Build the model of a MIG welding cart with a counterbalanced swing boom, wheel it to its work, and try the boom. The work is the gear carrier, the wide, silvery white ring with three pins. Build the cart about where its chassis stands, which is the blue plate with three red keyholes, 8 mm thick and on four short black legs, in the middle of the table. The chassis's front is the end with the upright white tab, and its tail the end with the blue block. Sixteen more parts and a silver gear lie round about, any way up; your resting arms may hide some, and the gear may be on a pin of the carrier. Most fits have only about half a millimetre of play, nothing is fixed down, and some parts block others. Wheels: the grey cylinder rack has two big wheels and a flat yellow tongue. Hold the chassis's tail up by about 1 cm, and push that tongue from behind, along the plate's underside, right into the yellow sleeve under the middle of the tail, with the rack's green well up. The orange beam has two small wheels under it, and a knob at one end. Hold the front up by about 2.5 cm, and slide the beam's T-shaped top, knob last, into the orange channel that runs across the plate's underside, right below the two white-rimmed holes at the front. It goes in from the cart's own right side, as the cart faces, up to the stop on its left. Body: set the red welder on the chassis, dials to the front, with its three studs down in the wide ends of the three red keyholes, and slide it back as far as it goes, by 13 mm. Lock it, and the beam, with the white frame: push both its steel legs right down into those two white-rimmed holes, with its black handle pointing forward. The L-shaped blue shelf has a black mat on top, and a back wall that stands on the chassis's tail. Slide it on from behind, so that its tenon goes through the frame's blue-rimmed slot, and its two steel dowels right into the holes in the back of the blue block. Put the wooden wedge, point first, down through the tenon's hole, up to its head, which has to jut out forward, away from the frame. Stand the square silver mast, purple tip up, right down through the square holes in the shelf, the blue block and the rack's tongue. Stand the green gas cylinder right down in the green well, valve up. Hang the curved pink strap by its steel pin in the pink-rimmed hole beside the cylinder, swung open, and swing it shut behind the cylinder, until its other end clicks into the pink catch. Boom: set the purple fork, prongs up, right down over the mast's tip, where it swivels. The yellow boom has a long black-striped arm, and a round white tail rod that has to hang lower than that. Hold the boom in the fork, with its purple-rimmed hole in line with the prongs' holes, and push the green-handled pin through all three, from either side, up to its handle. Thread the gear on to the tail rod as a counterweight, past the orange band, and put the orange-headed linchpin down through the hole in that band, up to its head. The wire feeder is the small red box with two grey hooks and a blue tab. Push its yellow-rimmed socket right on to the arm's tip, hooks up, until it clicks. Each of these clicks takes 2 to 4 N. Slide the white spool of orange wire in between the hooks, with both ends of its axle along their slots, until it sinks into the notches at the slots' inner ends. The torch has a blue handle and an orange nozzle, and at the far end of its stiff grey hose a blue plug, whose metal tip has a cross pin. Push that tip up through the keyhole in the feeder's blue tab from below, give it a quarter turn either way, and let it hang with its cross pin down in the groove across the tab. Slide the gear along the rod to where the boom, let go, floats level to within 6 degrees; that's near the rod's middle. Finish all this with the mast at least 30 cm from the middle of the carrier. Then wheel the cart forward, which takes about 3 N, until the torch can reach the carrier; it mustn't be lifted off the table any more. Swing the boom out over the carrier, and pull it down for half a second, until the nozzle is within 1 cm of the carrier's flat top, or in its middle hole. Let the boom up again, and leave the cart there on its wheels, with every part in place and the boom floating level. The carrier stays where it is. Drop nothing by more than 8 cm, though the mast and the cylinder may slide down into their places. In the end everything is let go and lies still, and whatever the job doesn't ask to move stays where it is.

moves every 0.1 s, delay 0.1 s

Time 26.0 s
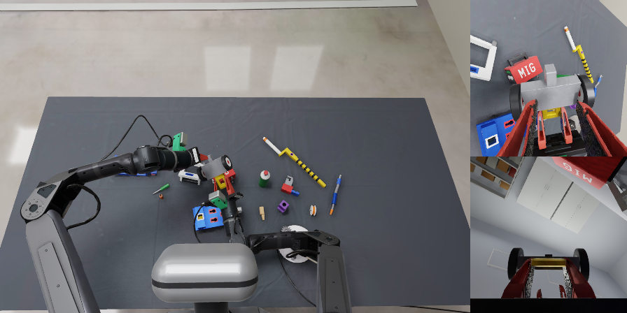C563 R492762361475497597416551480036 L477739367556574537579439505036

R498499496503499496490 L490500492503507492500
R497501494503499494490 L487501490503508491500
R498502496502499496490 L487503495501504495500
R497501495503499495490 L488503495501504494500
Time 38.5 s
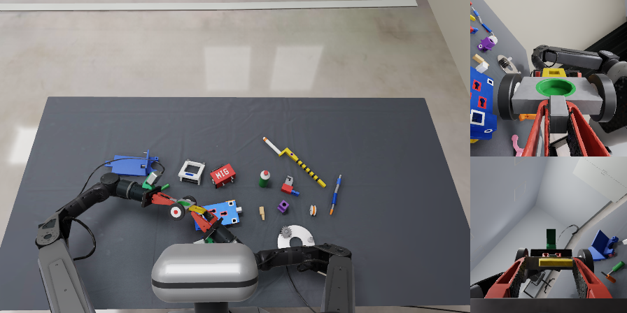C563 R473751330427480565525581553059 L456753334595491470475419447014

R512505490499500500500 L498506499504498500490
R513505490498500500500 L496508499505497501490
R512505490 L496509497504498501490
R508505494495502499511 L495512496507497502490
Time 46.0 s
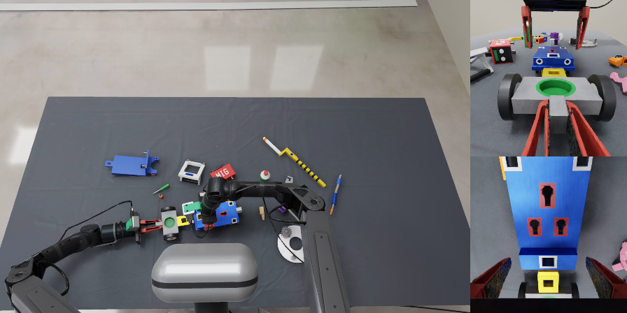C563 R477787335474597496518500402097 L439789326597512519519501402014

R497509500
R497510498
R497508499
R497507499
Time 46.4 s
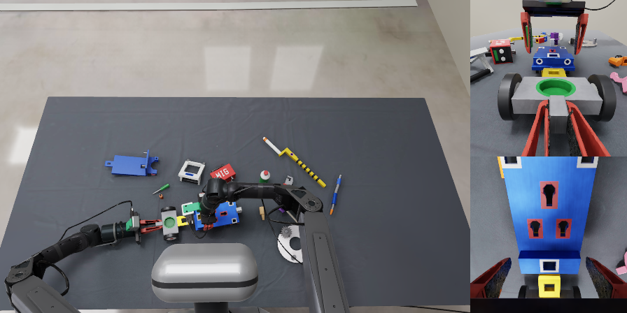C563 R476790335474597496518500402097 L439789326597512519519501402014

R498506499
R498506499
R499506499
R499506500
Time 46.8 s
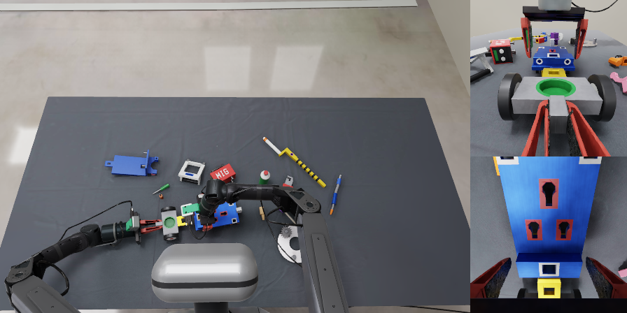C563 R475792335474597496518500402097 L439789326597512519519501402014

R499506499
R499505500
R499505499
R499504500
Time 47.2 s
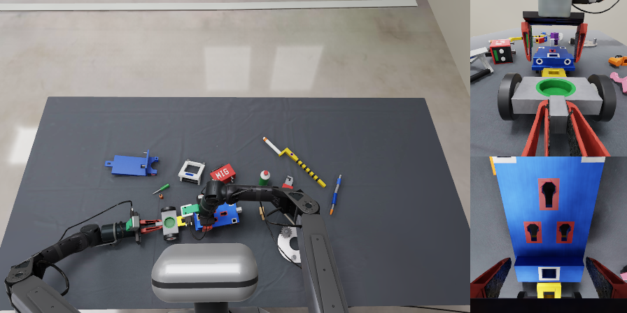C563 R475794335474597496518500402097 L439789326597512519519501402014

R499504499
R499503500
R499504499
R499504500
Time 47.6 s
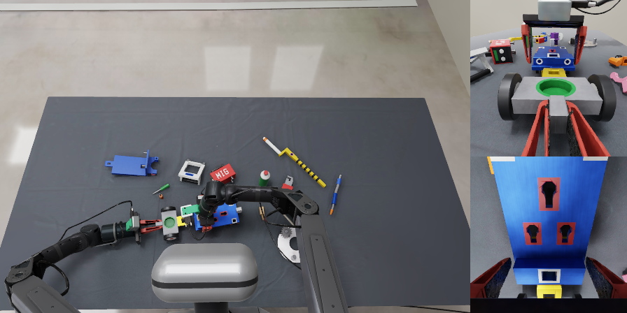C563 R474795335474597496518500402097 L439789326597512519519501402014

R499504499
R499503500
R499503499
R499503499
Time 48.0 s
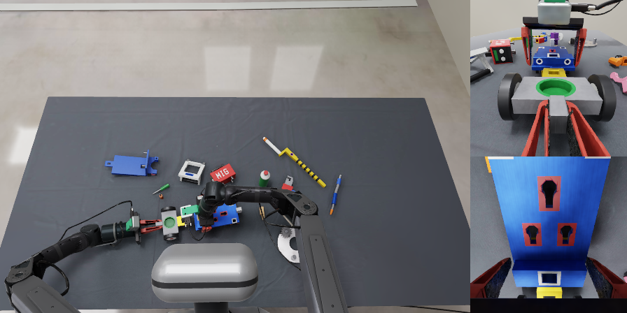C563 R474796335474597496518500402097 L439789326597512519519501402014

R499503499
R500503500
R500503500
R500503500
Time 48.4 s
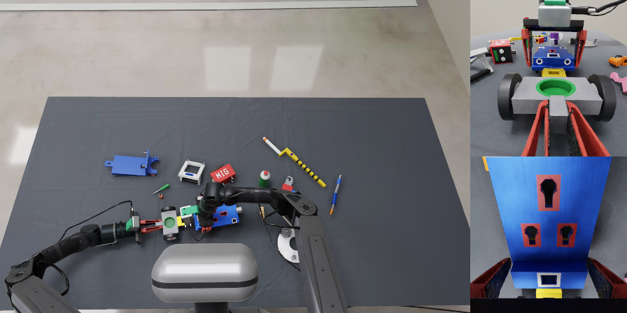C563 R474797335474597496518500402097 L439789326597512519519501402014

hold
R500501500500500500460
R500501500500500500460
R500501500501500500460
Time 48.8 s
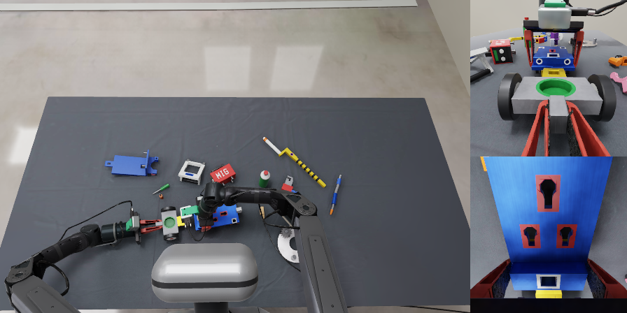C563 R474797335474597495518500402086 L439789326597512519519501402014

R500501500501500500460
R500501500501500500460
hold
hold
hold
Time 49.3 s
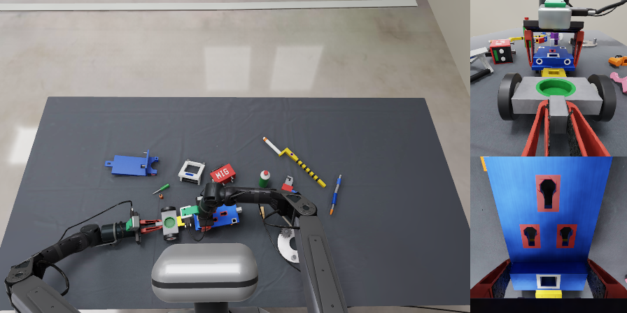C563 R474797335475597496518500402086 L439789326597512519519501402014

hold
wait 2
R501497501499500505490
R501494501498500510490
R501490500497501513490
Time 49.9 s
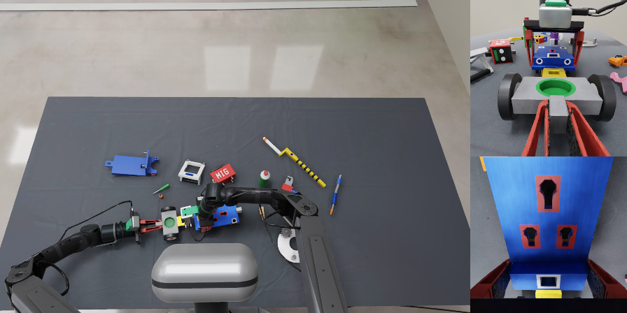C563 R473797335471596495518501402086 L439789326597512519519501402014

R502488499497500513490
R502491499498500508490
R502494499
R501496499
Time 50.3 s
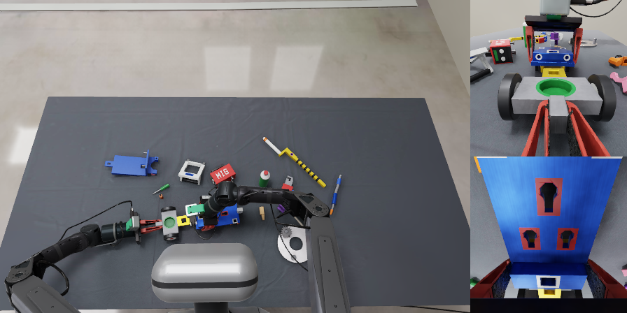C563 R474796335458591494518501402086 L439789326597512519519501402014

R500495498
R500495498
R500495498
R500496499
R499496500
R499496500
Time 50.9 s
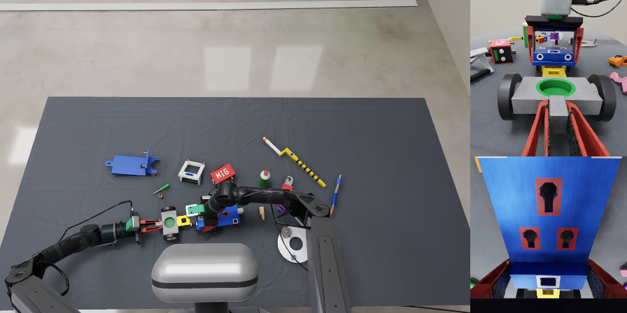C563 R474796334459591493518501402086 L439789326597512519519501402014

R499496501
R499497501
R499498501
hold
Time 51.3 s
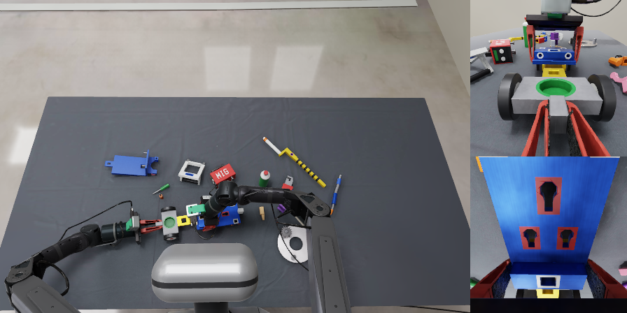C563 R475795334459591493518500402086 L439789326597512519519501402014

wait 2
L501500500
L503500500
L504500500500501500490
L504500500
L503500501
L504500501
L505500501
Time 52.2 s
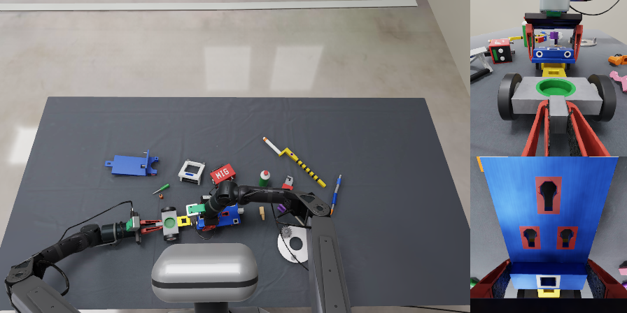C563 R475795334459591493518500402086 L439789326597512519519501402014

L505500501
L505500502
L505499501
L505499501
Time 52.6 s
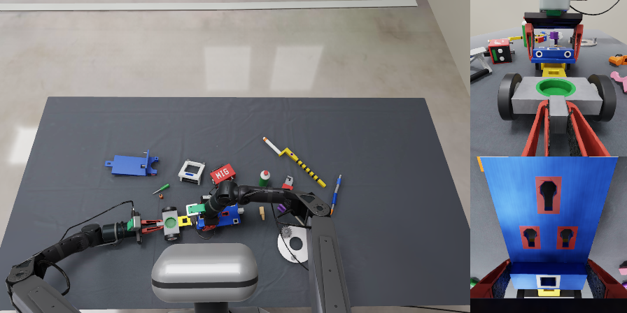C563 R475795335459591493518500402086 L440790326597512519519501402014

L506499501
L506499501
L506499501
L506499501
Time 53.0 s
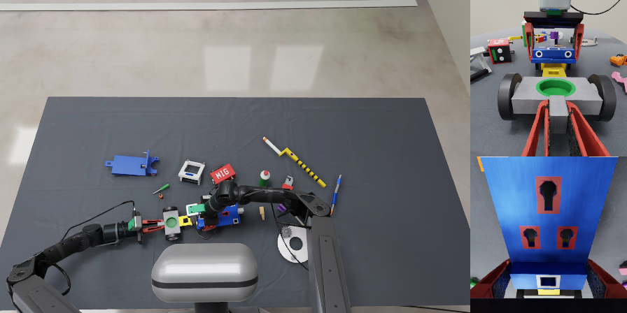C563 R475795335459591493518500402086 L441790327597512519519501402014

L505499501
L504499501
L503499501
L503499501
L503499501
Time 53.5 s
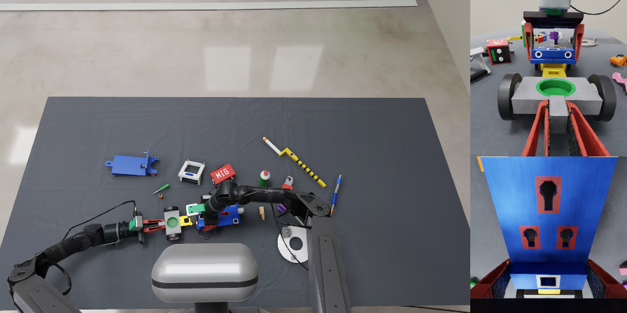C563 R475795335459591493518500402086 L441790327597512519519501402014

L502499501
hold
hold
hold
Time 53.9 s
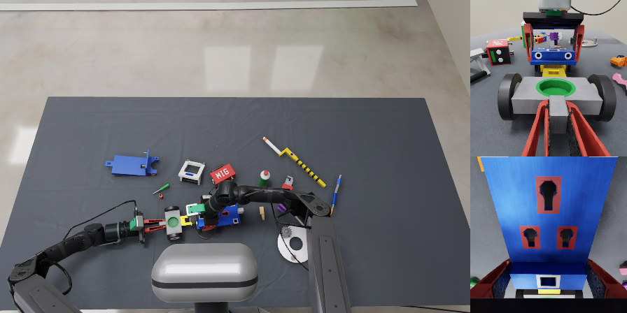C563 R474795335459591493518501402086 L442790327598512519519501402014

hold
L501499500499501499490
L501497501
L501497501
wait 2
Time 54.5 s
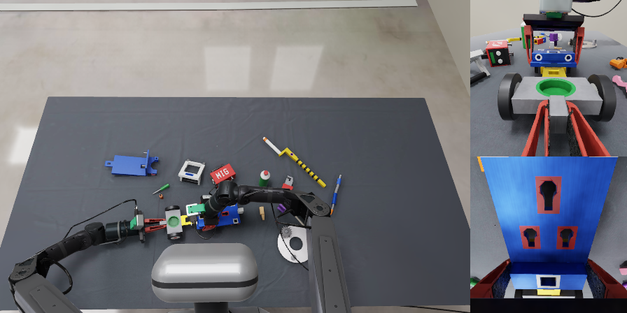C563 R474795335459591493518501402086 L442789327598511518518500402014

hold
L500500500
L501500500
L502500500
L503500500
L503500501
L503501501
L502501501
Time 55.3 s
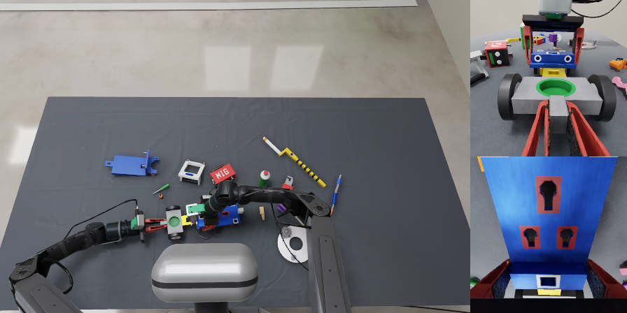C563 R474795335459591493518501402086 L443789327598511518518500402014

L503501501
L503501501
L503501501
L503500501
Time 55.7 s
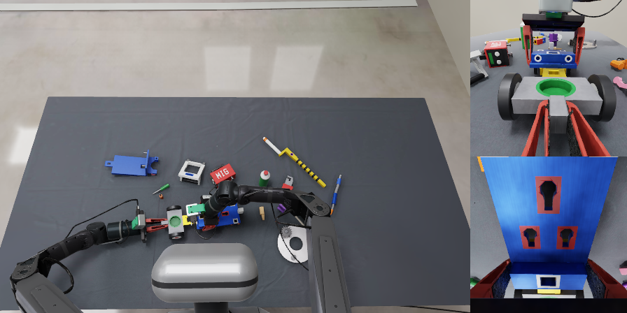C563 R474795335459591493518501402086 L444789327598511518518500402014

L503500501
L504500501
L504500500
L504500501
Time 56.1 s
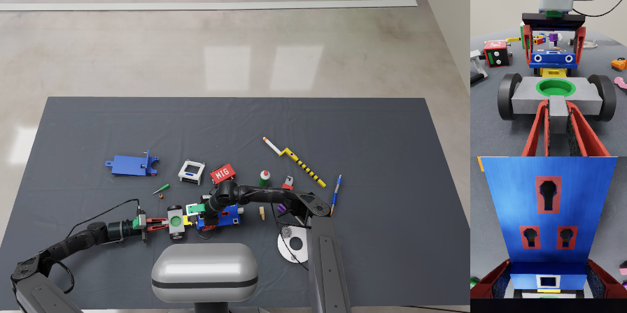C563 R474795335459591493518501402086 L445789328598511518518500402014

L504500500
L504500501
L504500501
L504500501
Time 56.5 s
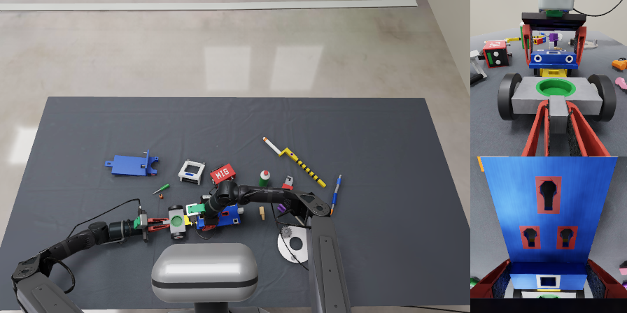C563 R474795335459591493518501402086 L445789328598511518518500402014

L504500500
L504500500
L504500501
L505500501
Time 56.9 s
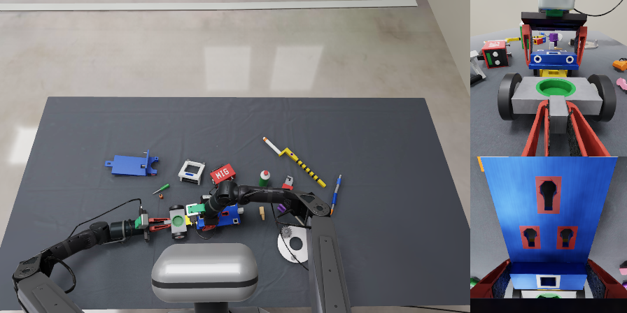C563 R474795335459591493518501402086 L446789328598511518518500402014

L504500500
L504500500
L504500500
L504500501
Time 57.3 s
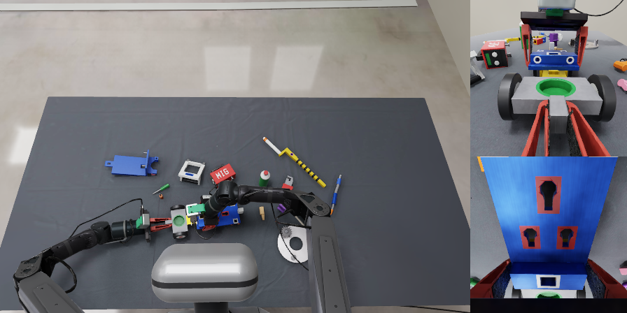C563 R474795335459591493518501402086 L447790328598511518518500402014

L504500501
L504500501
L504500501
L504500501
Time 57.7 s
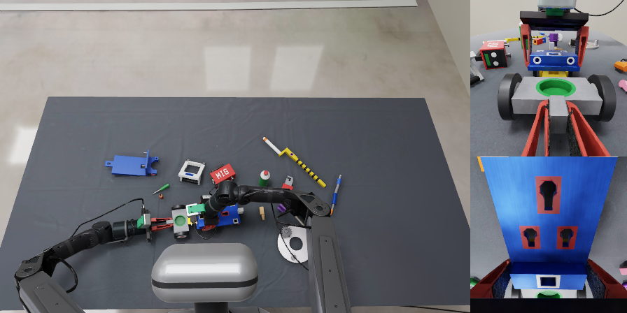C563 R474795335459591493518501402086 L448790328598511518518500402014

L504500500
L504500500
L504500500
L504500501
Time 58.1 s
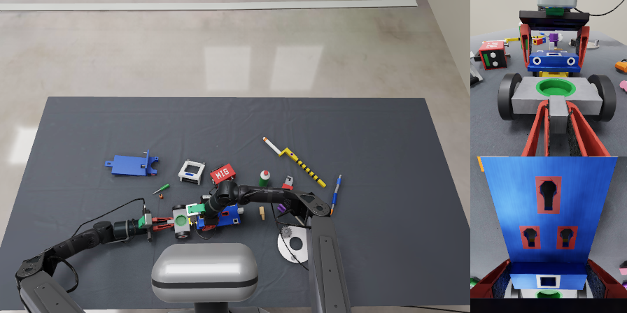C563 R474795335459591493518501402086 L449790328598511518518500402014

L504500501
L504500501
L504500501
L504500501
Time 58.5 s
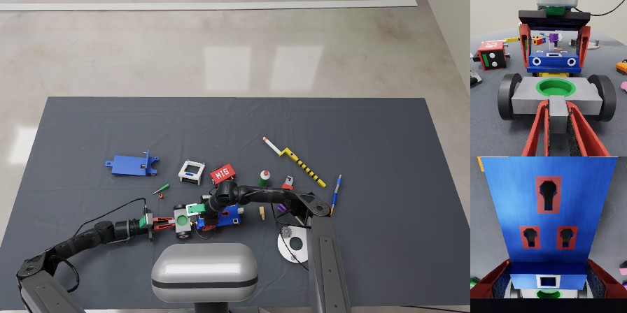C563 R474795335459591493518501402086 L450790329598511518518500402014

L504500500
L504500500
L504500501
L504500501
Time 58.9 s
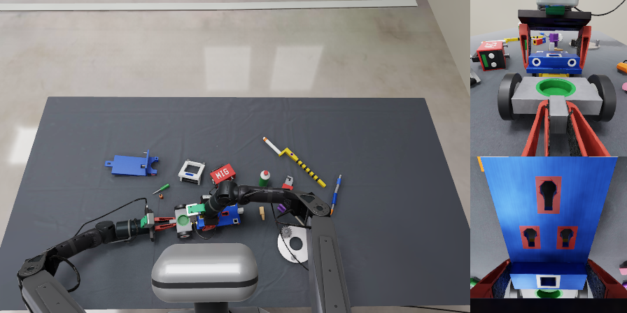C563 R474795335459591493518501402086 L451790329598511518518500402014

L505500501
L504500501
L504500500
L504500501
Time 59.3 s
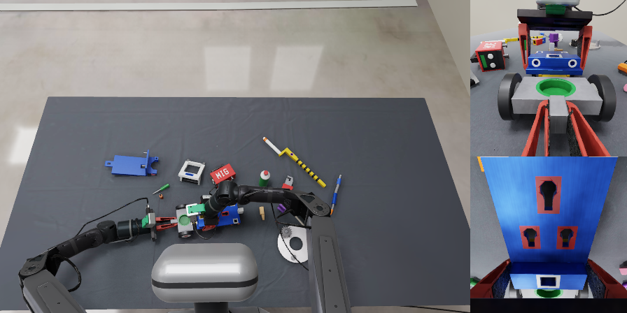C563 R474795335459591493518501402086 L452790329598511518518500402014

L504500500
L504500500
L504500500
L504500501
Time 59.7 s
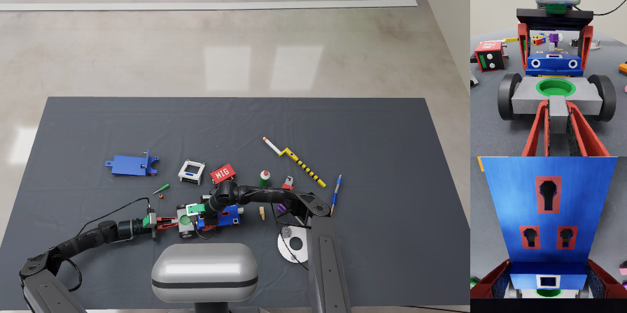C563 R474795335459591493518501402086 L453790329598511518518500402014

L505500501
L504500501
L504500501
L504500500
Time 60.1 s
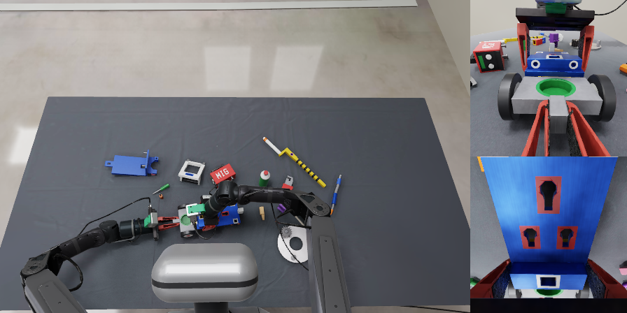C563 R474795335459591493518501402086 L454790329598511518518500402014

L504500501
L504500501
L504500501
L504500500
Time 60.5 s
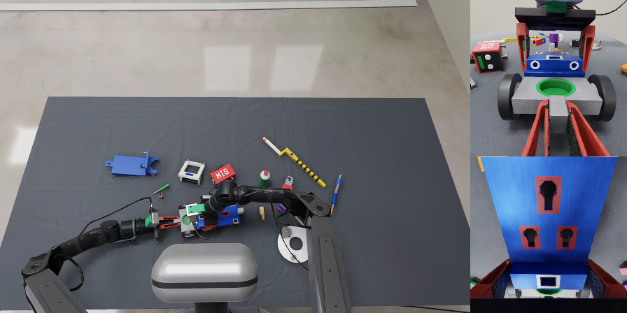C563 R474795335459591493518501402086 L455791330598511518518500402014

L504500500
L504500500
L504500501
L505501501
L506501501
L507501501
L508501501
L508501501
L508501501
L508501501
L508501501
L507500499
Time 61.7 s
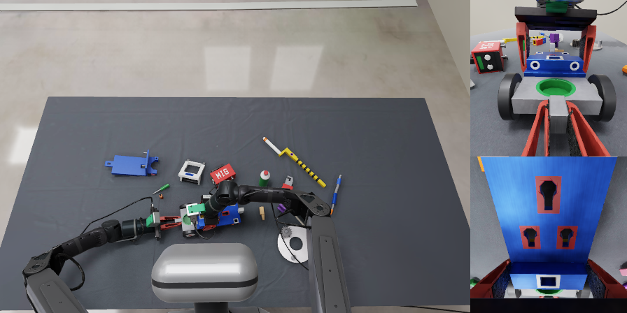C563 R475795335459591493518501402086 L456791330598511518518500402014

R498500499 L506500499
R498500499 L506500499
R498500499 L506500499
R498500499 L505500499
R498500499 L506500499
R498500499 L506500499500500500514
R498500499 L505500499500500500512
L505500498500501500509
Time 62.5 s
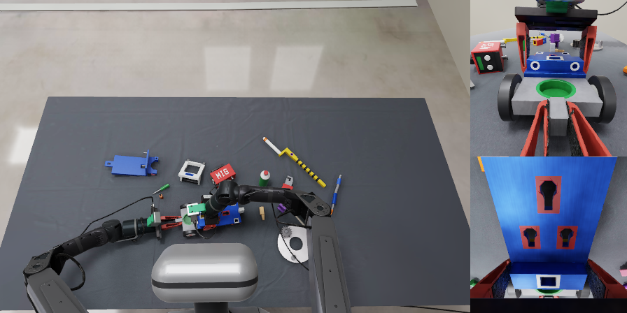C563 R475795335459591493518501402086 L456791331598512519519500402019

R498500499 L505500496
R498500499 L505500497
R498500499 L505500497
R498500499 L501500497
L497499497
L494499497
L492500497
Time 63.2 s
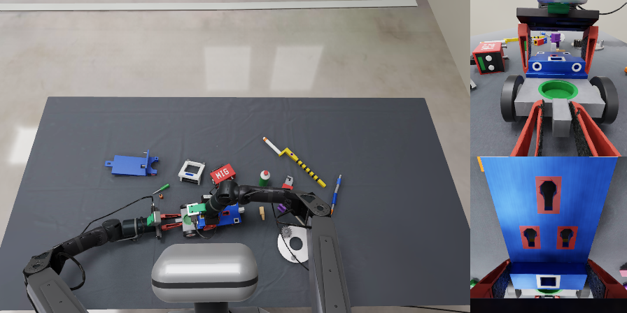C563 R475795335459591493518501402086 L456790331598511518518500402024

L491502498
L489502498
L488503498
R501500500500500498490 L487503498
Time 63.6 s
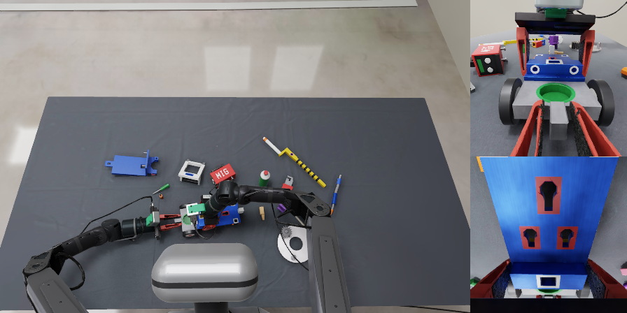C563 R475795335458591493518501402086 L456789330598510517517500401024

R502500500 L486503499
R503501501 L485504499
R504501502 L485504499
R505501502 L485504500
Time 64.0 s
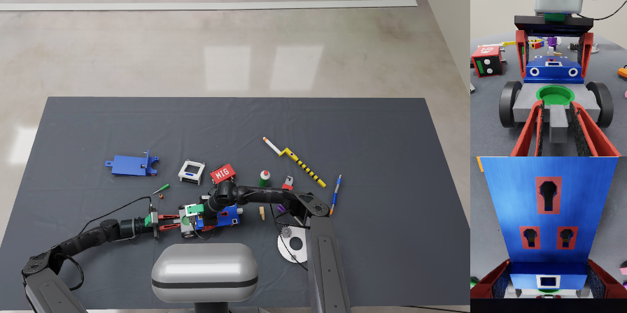C563 R474795334459591493518501402086 L455789329598509516516500401024

R505501502 L485505500500498502500
R505501502 L485505500500498502500
R504501502 L485505500500498502500
R504501502500500498490 L484506500500498503500
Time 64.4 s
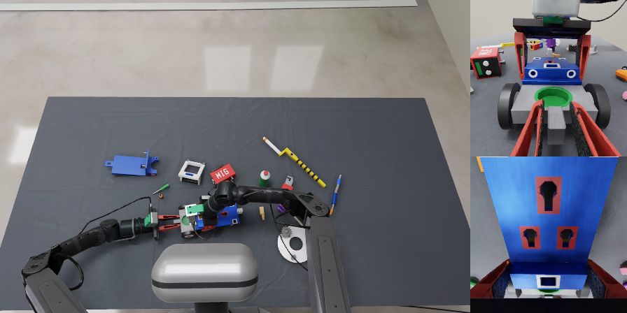C563 R474795334459591493518501402086 L455788329598508516516500401024

R504501502 L484506500499498503500
R503501502 L484506500499498503500
R503501503 L484505500500498502500
R503501503500501498490 L484505499500498502500
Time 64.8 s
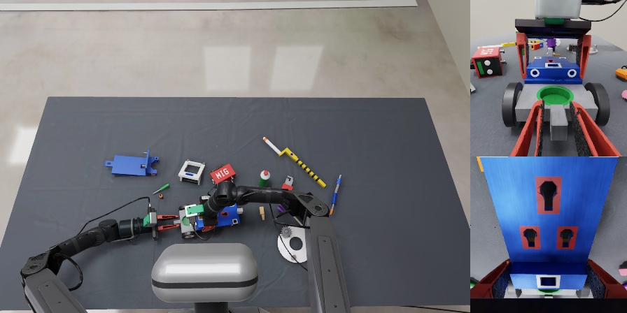C563 R474795334460591493519500402086 L454788329598508516516500401024

R502501503 L484506499499498503500
R502501502 L484506500500498503500
R501501502 L484506501500498503500
R501501502 L484505500499498502500
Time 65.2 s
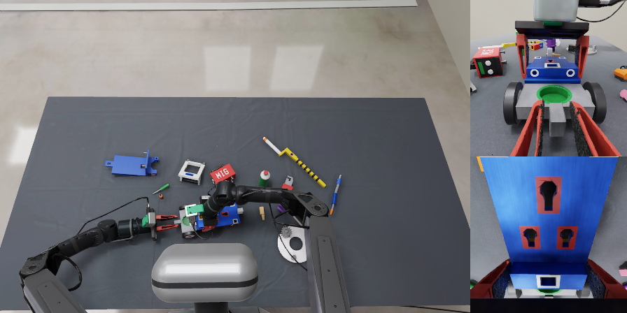C563 R474795334461592493518500402086 L453788329598508516516500401024

L484506500500498502500
L485507500500498503500
L486506501499497503500
L486506501499497503500
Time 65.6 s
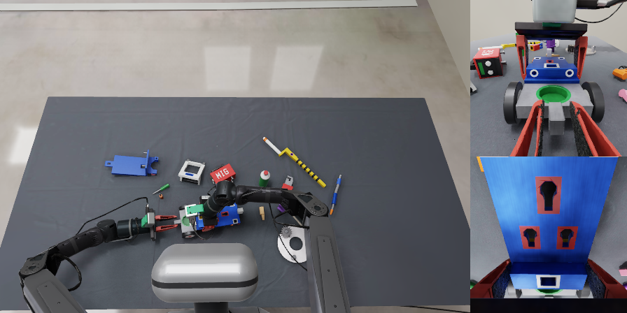C563 R474795334461592493518500402086 L452788328598508515515500401024

L486506501500498503500
L490505500
L495502500
L497502500
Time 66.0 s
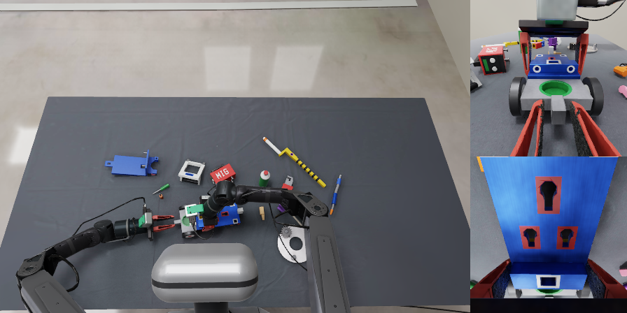C563 R474795334461592493518500402086 L450788329598509517517500401024

L498501500
hold
hold
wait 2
R500500500500500499514
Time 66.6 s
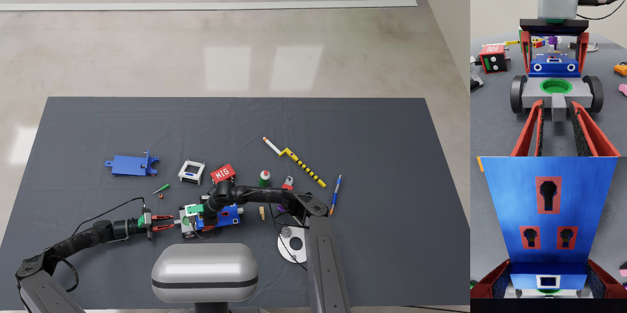C563 R474795334461592493518500402086 L449788329598510517517500401024

R501501500500500499512
R500500500500500500511
R500505496
R500505495
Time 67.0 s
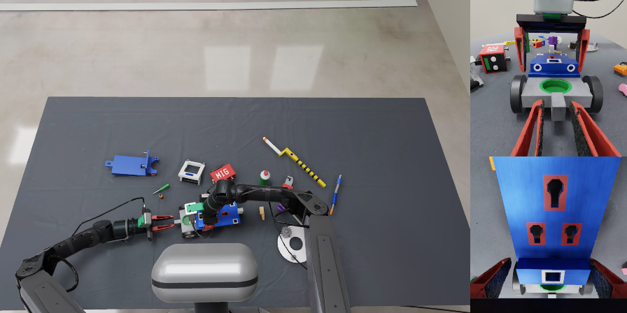C563 R474794336461592494518501402097 L449788329598510517517500401024

R501504496
R500502497
R502495499 L500492500
R504488500 L500484500
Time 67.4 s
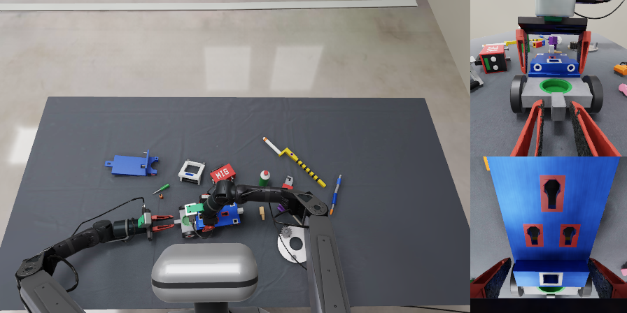C563 R474795335461592493518500402097 L449788329598510517517500402024

R506479500 L500472499500500499507
R509474503 L500464501501500500507
R510477504 L498466502
R509481503 L497471503
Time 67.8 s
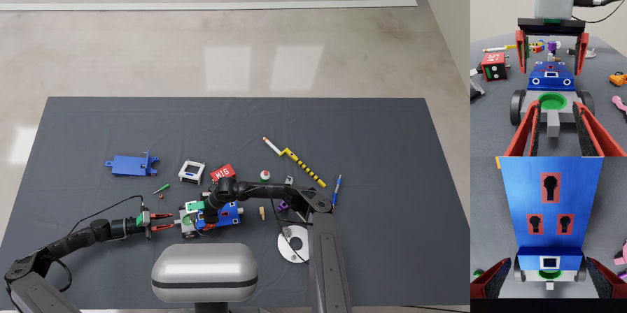C563 R476788335461592493518500402097 L449780328598510517517499402030

R506489500 L498484502
R503495500 L500492501
R501499499 L501497501
R501500498 L501497500
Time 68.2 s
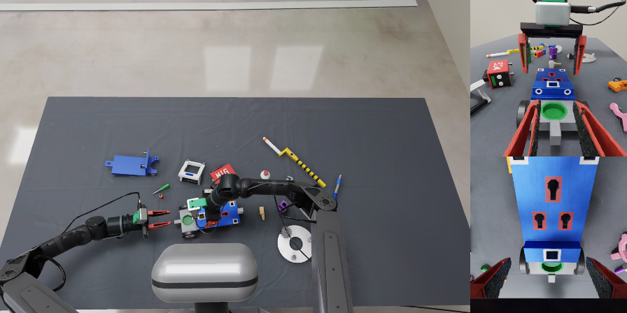C563 R477784336461592494518501402097 L448775328598511518518500402030

L501497500
L501498500
hold
hold
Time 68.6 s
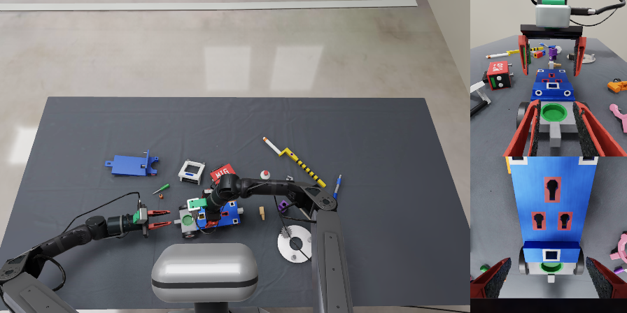C563 R477784336461592493518500402097 L449774328598511517517500402030

hold
R506499501
R524496505
R548492509500500499500
R571487513
R587483511
